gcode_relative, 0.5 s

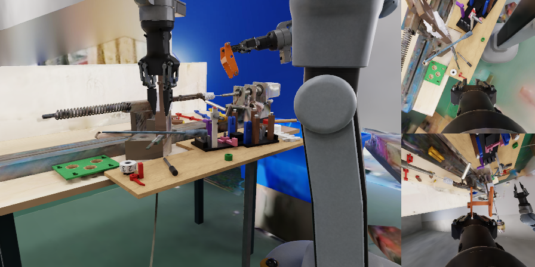R 379 -152 322, 78 59 -19, -56 80 20, 7. L 325 347 185, 0 0 -100, -100 0 0, 31. Camera -71 926 307, 44 -86 -25, -89 -45 0

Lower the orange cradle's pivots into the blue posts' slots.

T1 G91 G1 X-34.9 Y31.5 Z-36.6 A0.1 B-12.7 C7.9 S0.0
T2 G91 G1 X0.1 Y-0.4 Z0.0 A0.0 B0.0 C0.0 S31.5
